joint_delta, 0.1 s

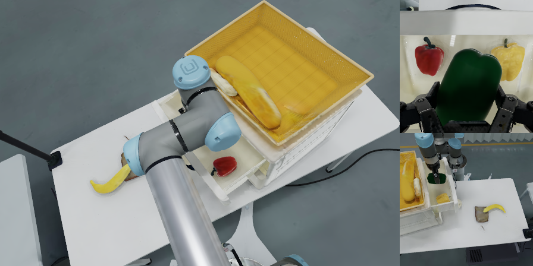R joints 119 -87 -97 -86 91 -100, 471 110 316, 0 0 -100, 78 62 0, 75. Camera 151 -1 1053, 39 16 -91, 7 -99 -15

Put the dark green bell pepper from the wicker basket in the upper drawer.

R500486418595500500461
